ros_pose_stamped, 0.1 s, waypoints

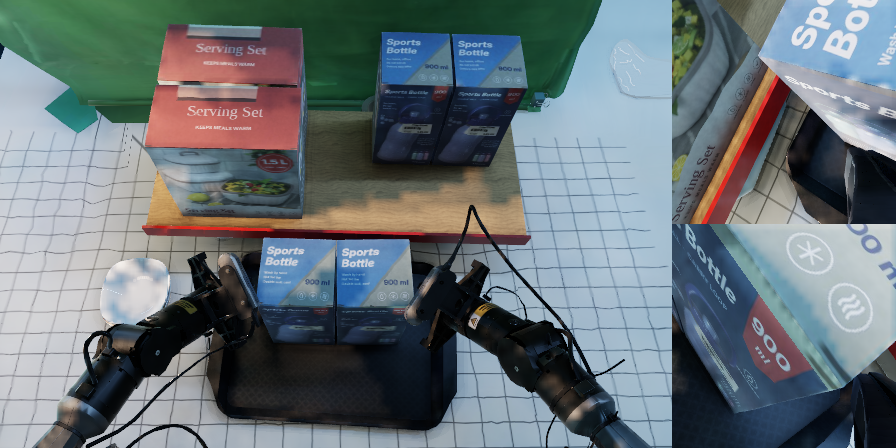R 268 -130 182, 59 42 -69, 77 -55 32, 0. L 270 149 187, 60 -42 -68, -79 -44 -43, 0. Camera -2 6 964, 44 1 -90, 1 -100 0
right_pose: {position: {x: 0.2682, y: -0.1301, z: 0.1815}, orientation: {x: -0.789, y: -0.473, z: -0.390, w: 0.032}}
right_gripper: {position: 0.0000}
left_pose: {position: {x: 0.2698, y: 0.1494, z: 0.1868}, orientation: {x: -0.746, y: 0.531, z: -0.401, w: 0.004}}
left_gripper: {position: 0.0000}

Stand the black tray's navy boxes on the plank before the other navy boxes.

right_pose: {position: {x: 0.2731, y: -0.0997, z: 0.1887}, orientation: {x: -0.788, y: -0.471, z: -0.396, w: 0.028}}
left_pose: {position: {x: 0.2722, y: 0.1216, z: 0.1879}, orientation: {x: -0.750, y: 0.529, z: -0.397, w: 0.003}}
